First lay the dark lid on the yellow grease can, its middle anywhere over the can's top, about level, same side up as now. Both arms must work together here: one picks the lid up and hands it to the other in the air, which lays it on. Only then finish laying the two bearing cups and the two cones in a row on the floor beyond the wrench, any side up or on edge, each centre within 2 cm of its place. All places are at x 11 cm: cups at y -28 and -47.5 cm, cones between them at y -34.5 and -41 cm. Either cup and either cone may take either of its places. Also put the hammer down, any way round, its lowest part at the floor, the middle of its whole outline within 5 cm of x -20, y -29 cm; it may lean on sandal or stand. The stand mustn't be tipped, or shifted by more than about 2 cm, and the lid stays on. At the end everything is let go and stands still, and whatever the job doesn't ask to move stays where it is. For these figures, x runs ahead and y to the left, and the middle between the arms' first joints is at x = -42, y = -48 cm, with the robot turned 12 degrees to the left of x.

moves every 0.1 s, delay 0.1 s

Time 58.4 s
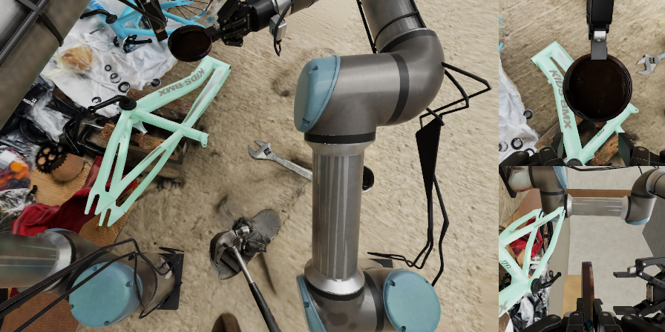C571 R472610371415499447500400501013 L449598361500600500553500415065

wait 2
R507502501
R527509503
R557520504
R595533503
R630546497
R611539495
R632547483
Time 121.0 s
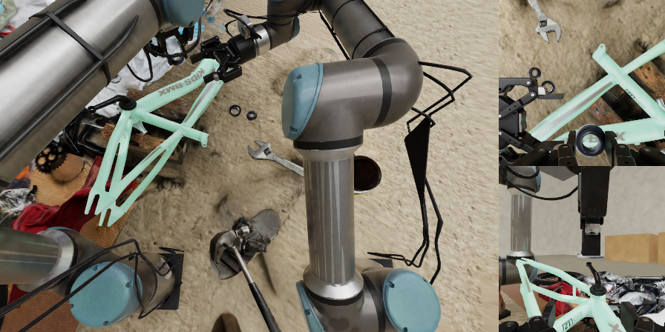C571 R460634365415500447447500585075 L453620362500600500415500447036

L501500497
L501501498
hold
hold
hold
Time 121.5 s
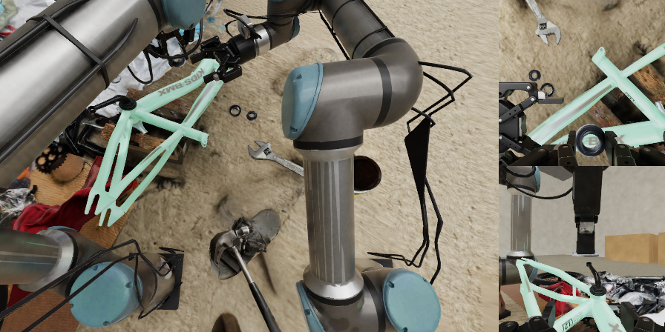C571 R460634365415500447447500585075 L454620361500600500415500447036

R495492497
R490484494
R484472490
R478462486
R477459485
R477459485
R480464487
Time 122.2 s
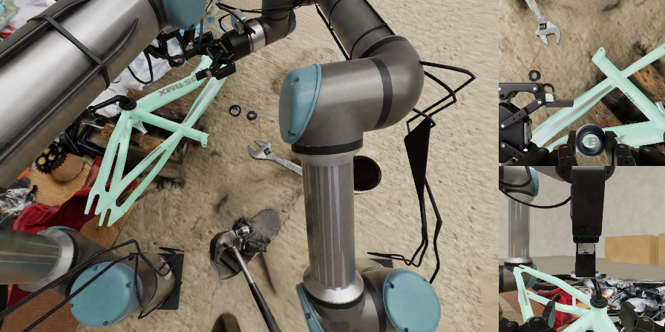C571 R455625362415500447447501585075 L454620361500600500415500447036

R483468489
R488477492
R492484495
R496489497501500500460
R498493498501500500460
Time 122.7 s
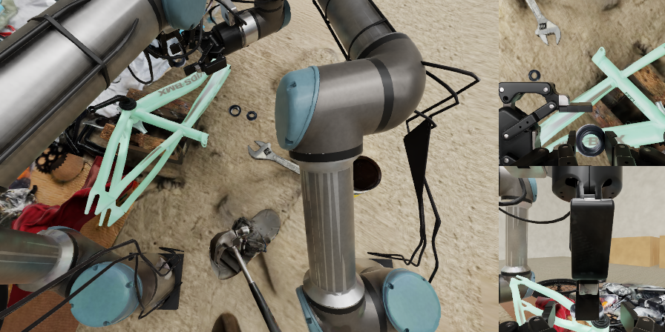C571 R451619359415500447447501585075 L454620361500600500415500447036

R499495499501500500460
R499496499
R499497499500500500460
R499498499500500500460
R500499500500500500460
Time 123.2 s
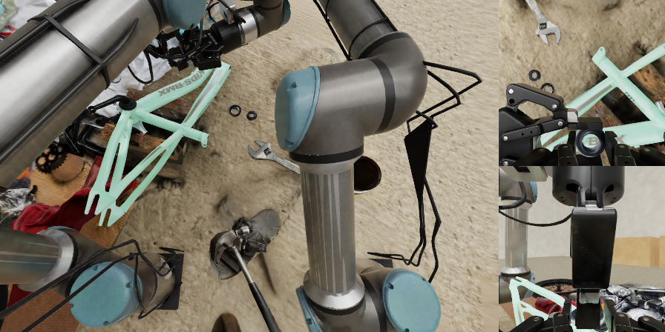C571 R451617359415500447447500585038 L454620361500600500415500447036

R500499500500500500464
R500499500500500500464
R500499500500500500464
L500500500500500500529
L500500500500500500529
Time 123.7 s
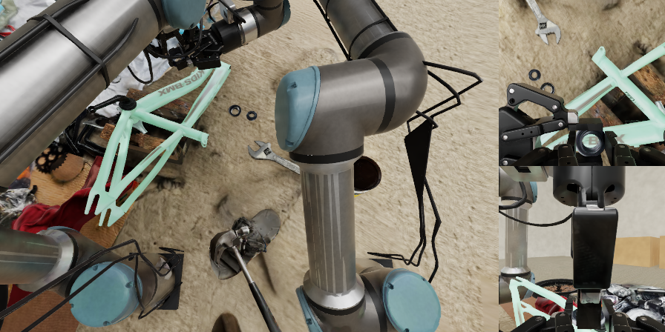C571 R451617359415500447447500585037 L454620361500600500415500447036

L500500500500500500529
L500500500500500500529
L500491500500500500528
L500482500500500500512
L496468500
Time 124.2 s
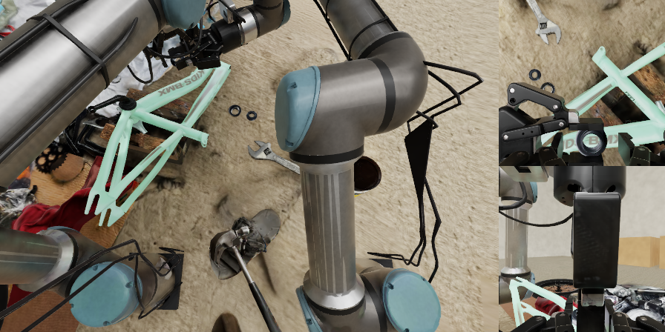C571 R451617359415500447447500585037 L454619362500600500415500447065

L491456501
L487456501
L485459502
L488471501
L491481501
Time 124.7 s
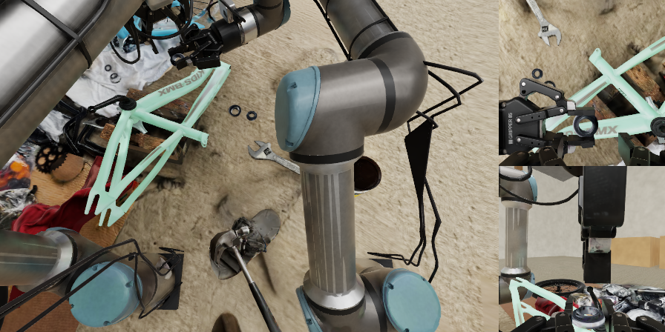C571 R451617359415500447447500585037 L452608362500600500415500447065

L495490500
L497495500
L498498500
hold
hold
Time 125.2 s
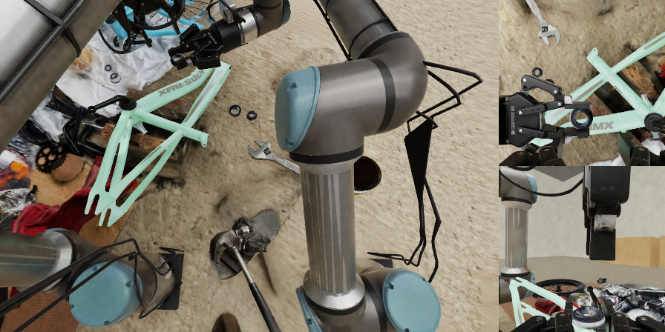C571 R451617359415500447447500585037 L450605362500600500415500447065

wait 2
R502502500
R508508501501499499490
R517517503
R529528504503498498490
R541539505505497497490
R552550505506496495490
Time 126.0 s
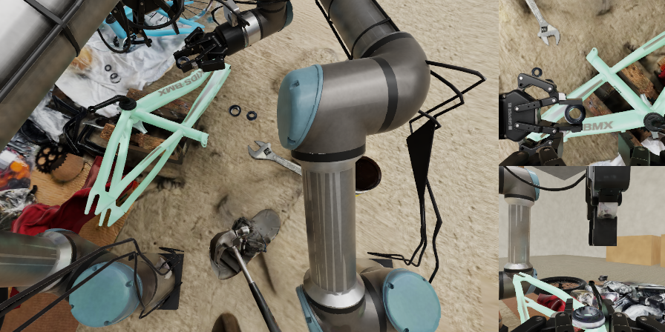C571 R456622360416502446446499584037 L450605362500600500415500447065

R562560504508495493490
R570570503509495491490
R576577501509495490490
R580582499510496488490
R583584497510497486490
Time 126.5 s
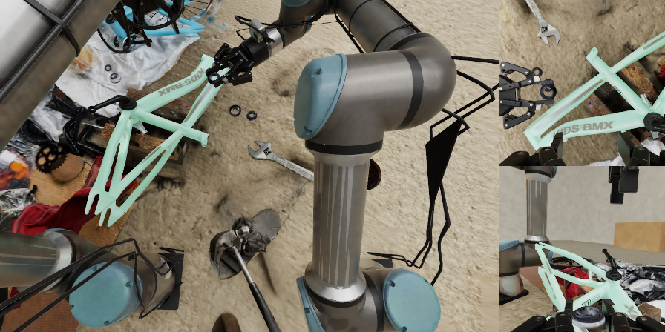C571 R473640361419511442442497581037 L450605362500600500415500447065

R583584495510498485490
R581582493510499484490
R576577492510499484490
R569570492509500484490
R560561492508500486490
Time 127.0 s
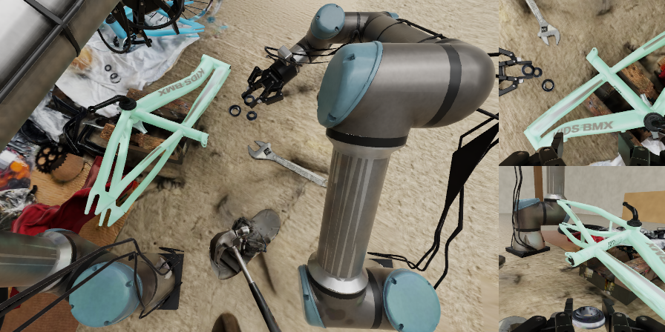C571 R497665360424529442439498579037 L450605362500600500415500447065

R549549493506501488490
R536535495504501491490
R523522496503501494490
R513512498502501496490
R507505499
